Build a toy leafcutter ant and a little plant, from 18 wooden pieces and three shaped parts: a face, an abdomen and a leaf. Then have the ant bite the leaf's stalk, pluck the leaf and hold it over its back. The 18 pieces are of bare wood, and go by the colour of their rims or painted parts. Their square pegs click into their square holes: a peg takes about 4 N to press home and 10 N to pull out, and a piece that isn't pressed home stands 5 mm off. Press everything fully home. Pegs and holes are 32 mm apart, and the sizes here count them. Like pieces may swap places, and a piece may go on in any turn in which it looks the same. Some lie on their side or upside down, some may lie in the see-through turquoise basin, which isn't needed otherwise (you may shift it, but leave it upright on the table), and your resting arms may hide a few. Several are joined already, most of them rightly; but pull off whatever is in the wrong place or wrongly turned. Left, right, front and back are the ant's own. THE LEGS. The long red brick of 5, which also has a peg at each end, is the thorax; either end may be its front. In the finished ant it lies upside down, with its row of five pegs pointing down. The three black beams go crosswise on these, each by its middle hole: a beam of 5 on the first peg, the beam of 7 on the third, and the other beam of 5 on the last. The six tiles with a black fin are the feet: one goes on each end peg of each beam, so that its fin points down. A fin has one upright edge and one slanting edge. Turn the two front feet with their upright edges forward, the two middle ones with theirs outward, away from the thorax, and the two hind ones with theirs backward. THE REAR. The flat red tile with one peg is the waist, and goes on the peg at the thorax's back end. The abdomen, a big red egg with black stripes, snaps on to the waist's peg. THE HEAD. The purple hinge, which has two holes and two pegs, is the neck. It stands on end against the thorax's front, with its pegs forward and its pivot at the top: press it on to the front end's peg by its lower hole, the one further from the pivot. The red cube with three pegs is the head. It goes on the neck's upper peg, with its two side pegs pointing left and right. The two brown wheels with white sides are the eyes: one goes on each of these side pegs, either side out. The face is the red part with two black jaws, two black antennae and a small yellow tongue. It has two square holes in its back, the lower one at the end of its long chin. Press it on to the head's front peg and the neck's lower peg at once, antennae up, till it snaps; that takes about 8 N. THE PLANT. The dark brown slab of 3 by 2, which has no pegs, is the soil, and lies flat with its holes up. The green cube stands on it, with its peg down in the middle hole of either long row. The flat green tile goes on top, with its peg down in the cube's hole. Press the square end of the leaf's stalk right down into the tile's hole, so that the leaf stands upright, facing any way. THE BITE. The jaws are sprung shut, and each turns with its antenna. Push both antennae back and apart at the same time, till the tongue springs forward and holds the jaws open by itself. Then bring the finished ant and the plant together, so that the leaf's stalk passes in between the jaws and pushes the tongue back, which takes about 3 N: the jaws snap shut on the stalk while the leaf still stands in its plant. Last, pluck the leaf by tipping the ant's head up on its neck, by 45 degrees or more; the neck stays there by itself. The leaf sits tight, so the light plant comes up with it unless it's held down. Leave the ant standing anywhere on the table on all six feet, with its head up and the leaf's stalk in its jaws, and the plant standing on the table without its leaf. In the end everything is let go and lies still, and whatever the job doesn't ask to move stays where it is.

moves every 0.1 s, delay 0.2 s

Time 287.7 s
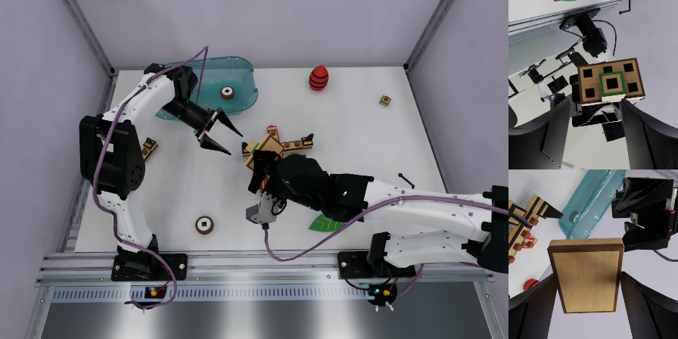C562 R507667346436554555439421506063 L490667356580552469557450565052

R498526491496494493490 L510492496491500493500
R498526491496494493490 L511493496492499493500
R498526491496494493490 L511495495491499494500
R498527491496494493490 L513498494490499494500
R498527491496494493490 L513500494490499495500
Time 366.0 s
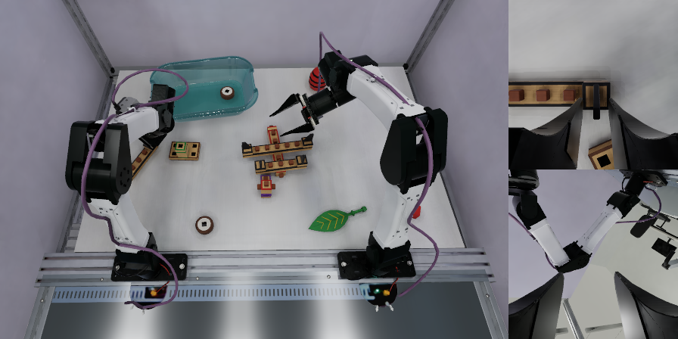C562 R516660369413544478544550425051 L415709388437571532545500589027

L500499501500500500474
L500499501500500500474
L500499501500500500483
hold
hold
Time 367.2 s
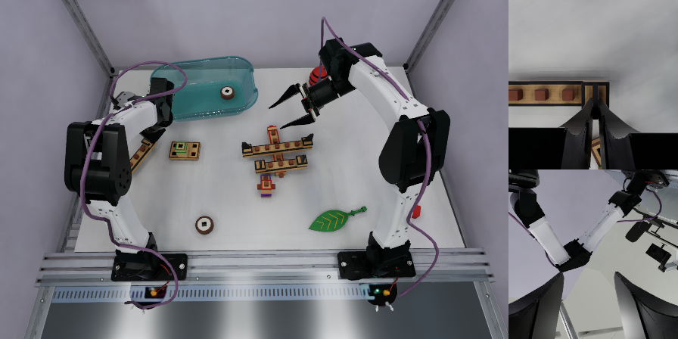C562 R514649369415548479548556433051 L416697391437571532545499589006

R501496485507496492500 L499451492
R502495487509496493500 L499450493
R501489488513496495500 L502443495500501500495
R501483486516495496500 L505443492499503500495
R500480485516495497500 L507449489498504500495
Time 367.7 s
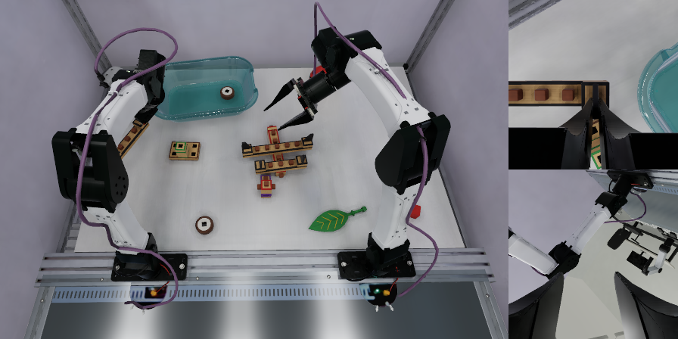C562 R513647364420556477556555439051 L416679392437570534545497589006

R500483482518493496500 L514452485497510500495
R500487479520492494500 L522456481496515500495
R500491481518492494500 L524462482496516500495
R500492481521491493500 L528467482496519500495
R500493482523491492500 L529473482495521501495
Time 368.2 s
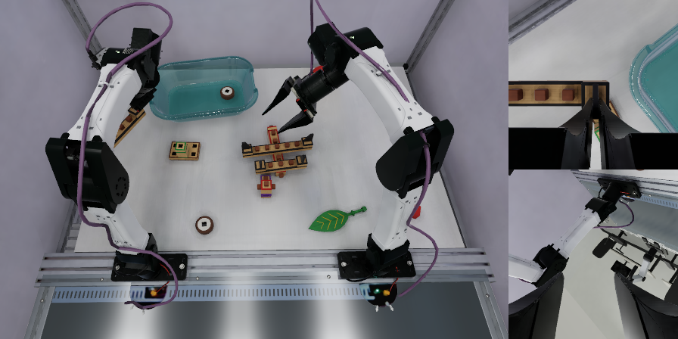C562 R511646359424562479563560451051 L420666389441572536554501584006

R501493482526490491500 L532478481494524501495
R502490482528489491500 L535479482494526501495
R503490485530489492500 L534478482495526501495
R504492488530490492500 L533478482495526501495
R504497491530489490500 L532478481496526501495
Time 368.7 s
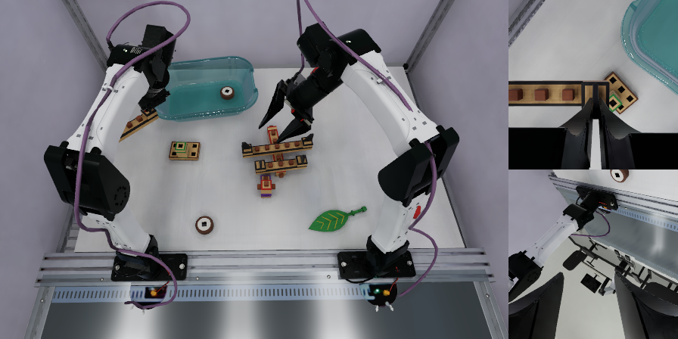C562 R510646352434573485574562474051 L433662384453576544577510564006

R504502493529489489500 L531477481496527501495
R504519497523490486500 L528476482497525501495
R503533502517491484500 L525477483498523500495
R504538505513493484500 L521477485500520500495
R498541507511494487500 L520477486501519500495
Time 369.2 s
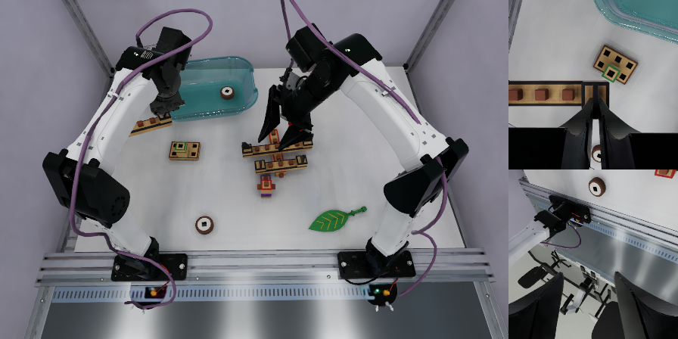C562 R510650347444583492583556496051 L444660379465580549590516539006

R492543508510495490500 L520476485501519500495
R489543508509496492500 L519477486501519500495
R490528509509497496500 L521477484501521500495
R492514512509498498500 L523476482501523500495
R495505513508499500500 L526474479501526499495
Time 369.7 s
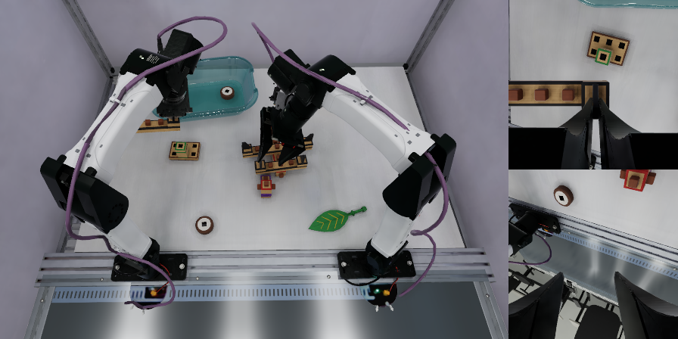C562 R510665345456590492590544503051 L451658375474582551596520517006

R496503510507500499500 L526474478501527500495
R497503508506499499500 L525474477501527500495
R498503508505499499500 L524475477501527500495
R498503507505499499500 L524475477502528500495
R498503507505499499500 L522475477502528499495
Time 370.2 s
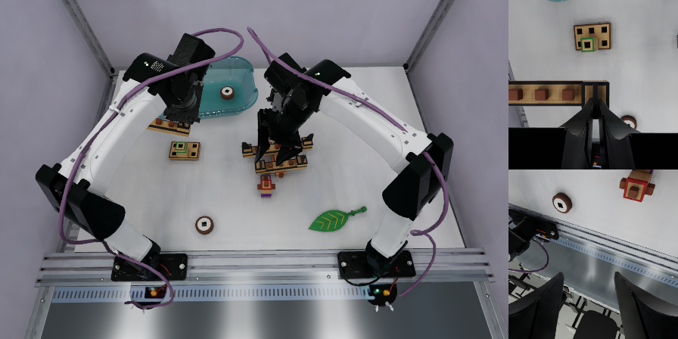C562 R509665346456590495589544505051 L460655368488584553596522486006

R498503507505499499500 L522475476502528499495
R498503506505499499500 L521475476502528499495
R498503506505499499500 L521476475503528499495
R498503505504499499500 L521476475503528499495
R498503504504499499500 L519476474504528499495
